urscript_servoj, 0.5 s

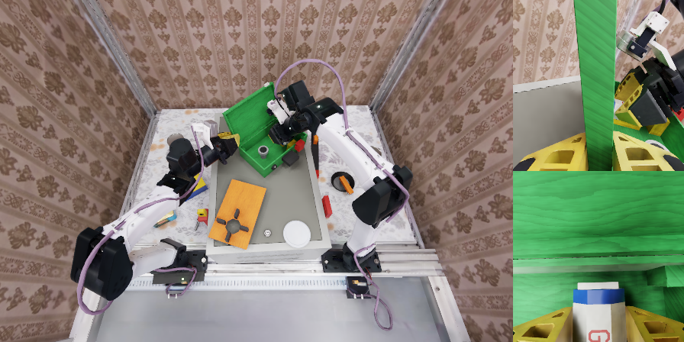R joints 29 105 110 -61 -7 -9, 389 -53 246, 41 38 -83, 67 -74 -1, 32. L joints -25 68 41 27 26 -21, 337 91 295, 67 -74 0, -69 -62 37, 13. Camera -108 3 845, 50 3 -87, 0 -100 -3
servoj([0.5099, 1.8366, 1.9133, -1.0577, -0.1178, -0.1571]) # right
rq_move(168) # right
servoj([-0.4360, 1.1841, 0.7121, 0.4787, 0.4524, -0.3714]) # left
rq_move(220) # left

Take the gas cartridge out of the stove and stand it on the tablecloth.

servoj([0.5114, 1.8960, 2.1111, -1.1740, -0.1183, -0.1522]) # right
rq_move(255) # right
servoj([-0.4275, 1.1855, 0.7156, 0.4727, 0.4835, -0.3748]) # left
rq_move(255) # left
